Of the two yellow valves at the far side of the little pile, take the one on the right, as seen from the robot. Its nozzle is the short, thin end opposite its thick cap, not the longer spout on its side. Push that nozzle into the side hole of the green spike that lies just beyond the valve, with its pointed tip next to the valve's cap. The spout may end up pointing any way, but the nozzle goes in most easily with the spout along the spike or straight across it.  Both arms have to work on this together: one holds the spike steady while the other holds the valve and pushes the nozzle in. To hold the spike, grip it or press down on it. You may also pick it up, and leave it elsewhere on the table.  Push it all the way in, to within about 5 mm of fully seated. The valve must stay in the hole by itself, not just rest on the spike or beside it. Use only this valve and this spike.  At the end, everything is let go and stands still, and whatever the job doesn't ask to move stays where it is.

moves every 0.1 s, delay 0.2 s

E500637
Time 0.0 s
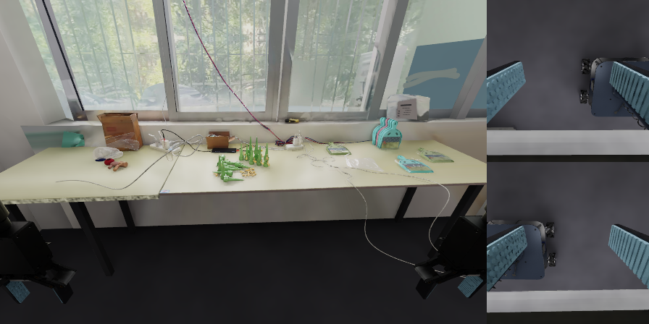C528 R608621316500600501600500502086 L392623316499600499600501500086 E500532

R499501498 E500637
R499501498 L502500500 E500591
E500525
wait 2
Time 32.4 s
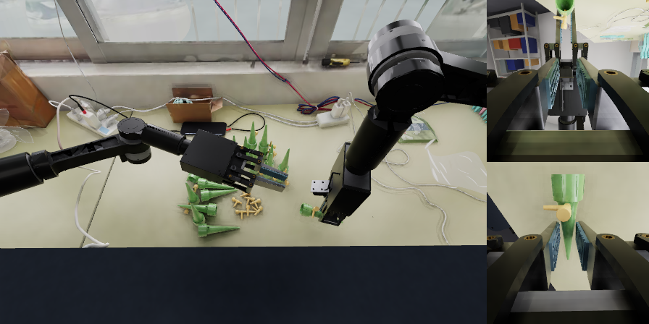C556 R549625295508600500531498595018 L521599304594515469532497595019 E500556

R500512500
R500508500
R500506499
R500504499499500499490
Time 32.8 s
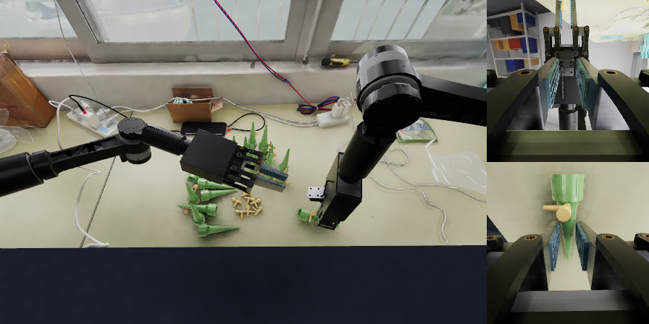C556 R549631295508600499530499595018 L521599304594515469532497595019 E500556

hold
hold
hold
hold
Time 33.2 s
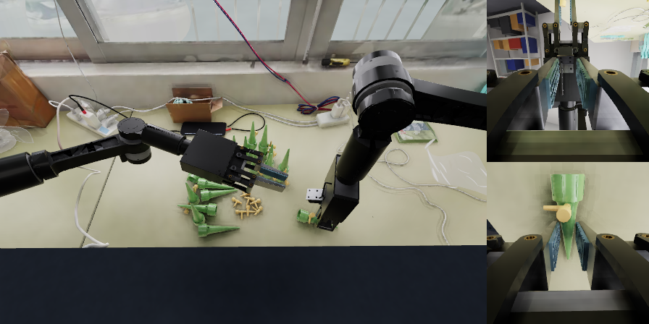C556 R549633295508600498530499595018 L521599304594515469532497595019 E500556

R500500500500500500514
R500500500500500500513
R500500500500500500511
hold
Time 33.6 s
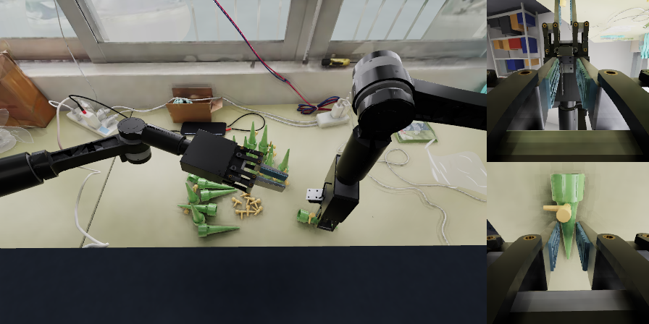C556 R549633295508600498530499595023 L521599304594515469532497595019 E500556

hold
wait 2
R500493500
R500486500
R502476500
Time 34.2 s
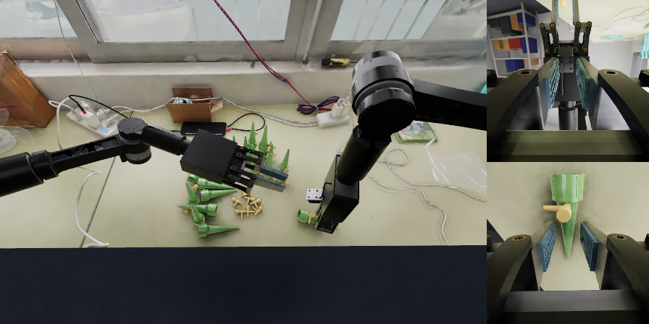C556 R549632295508600498530499595029 L521599304594515469532498595019 E500556

R505468501
R510466501
R514467501
R512474501
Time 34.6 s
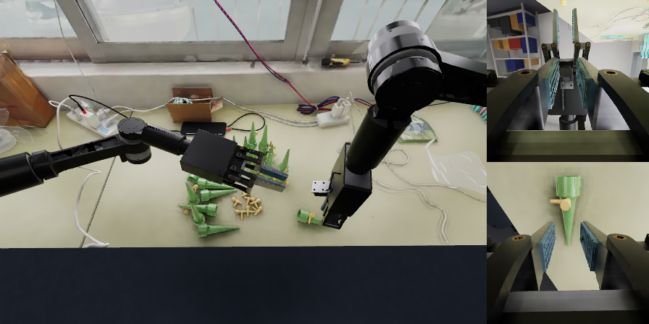C556 R550622294508600498530500595029 L521599304594515469532498595019 E500556

R509481501
R505491500
R501498500
hold
